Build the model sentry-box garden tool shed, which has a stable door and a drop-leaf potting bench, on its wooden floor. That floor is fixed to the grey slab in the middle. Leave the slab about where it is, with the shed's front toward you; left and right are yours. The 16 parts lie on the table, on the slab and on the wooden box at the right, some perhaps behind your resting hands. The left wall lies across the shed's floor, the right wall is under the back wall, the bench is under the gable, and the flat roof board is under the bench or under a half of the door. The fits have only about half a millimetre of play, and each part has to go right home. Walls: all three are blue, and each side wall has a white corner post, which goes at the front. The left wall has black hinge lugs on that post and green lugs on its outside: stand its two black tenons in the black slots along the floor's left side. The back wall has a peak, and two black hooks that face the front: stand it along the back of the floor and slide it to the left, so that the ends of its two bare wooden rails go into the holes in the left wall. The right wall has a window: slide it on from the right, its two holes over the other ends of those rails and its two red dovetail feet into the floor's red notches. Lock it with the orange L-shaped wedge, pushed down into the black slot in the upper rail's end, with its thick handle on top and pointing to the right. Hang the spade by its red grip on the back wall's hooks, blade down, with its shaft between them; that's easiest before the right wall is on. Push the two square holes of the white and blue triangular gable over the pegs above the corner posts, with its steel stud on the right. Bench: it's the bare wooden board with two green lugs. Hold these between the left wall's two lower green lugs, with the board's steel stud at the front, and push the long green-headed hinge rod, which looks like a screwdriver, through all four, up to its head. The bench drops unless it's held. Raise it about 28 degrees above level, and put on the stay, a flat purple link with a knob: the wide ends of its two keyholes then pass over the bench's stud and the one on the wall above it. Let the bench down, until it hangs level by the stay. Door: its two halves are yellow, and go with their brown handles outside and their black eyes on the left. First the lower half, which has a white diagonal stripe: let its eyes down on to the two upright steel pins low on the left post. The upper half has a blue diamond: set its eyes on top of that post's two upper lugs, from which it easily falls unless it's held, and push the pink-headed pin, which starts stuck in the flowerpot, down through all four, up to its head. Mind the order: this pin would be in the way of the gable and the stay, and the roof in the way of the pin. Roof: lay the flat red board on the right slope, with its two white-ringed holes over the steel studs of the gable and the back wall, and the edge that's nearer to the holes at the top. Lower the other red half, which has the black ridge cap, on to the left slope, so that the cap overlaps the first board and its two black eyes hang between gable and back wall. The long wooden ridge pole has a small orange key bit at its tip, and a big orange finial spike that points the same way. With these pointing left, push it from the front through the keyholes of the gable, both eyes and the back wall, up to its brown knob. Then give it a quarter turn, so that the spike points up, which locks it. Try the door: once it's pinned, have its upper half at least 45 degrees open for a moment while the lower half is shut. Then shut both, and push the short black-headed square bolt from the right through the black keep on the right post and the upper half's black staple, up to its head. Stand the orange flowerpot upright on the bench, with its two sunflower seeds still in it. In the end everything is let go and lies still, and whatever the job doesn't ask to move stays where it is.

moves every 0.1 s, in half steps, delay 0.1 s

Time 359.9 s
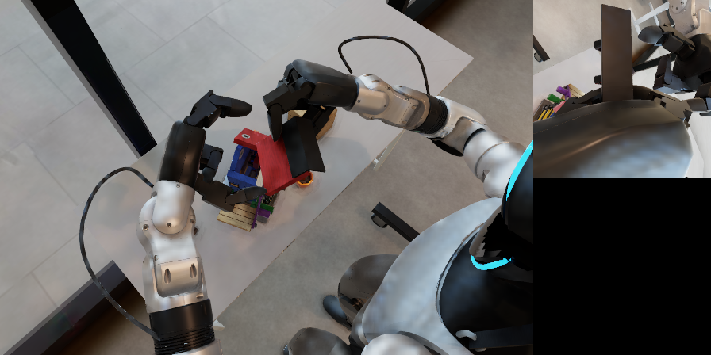C565 R505602310440550437437422498009e580622327 L492595302594520527480469593092e485596231

L501528499461516405500
L503516494472514427500
L504508496481512446500
L504498496493508473500
L504494499497504489500
